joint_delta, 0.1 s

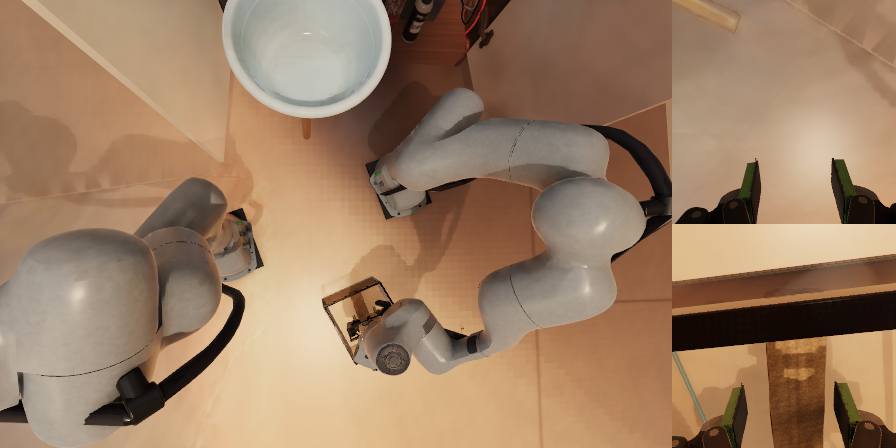R joints 32 -37 119 -135 57 139 -73, -409 -36 33, -2 -2 -100, -1 100 -2, 65. L joints 30 -34 34 -139 24 119 29, 154 730 345, 5 19 -98, 38 -91 -16, 55. Camera -109 41 962, 1 -10 -100, -35 -93 9

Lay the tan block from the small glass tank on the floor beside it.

R497477503507501500502501 L501499500498501501500499
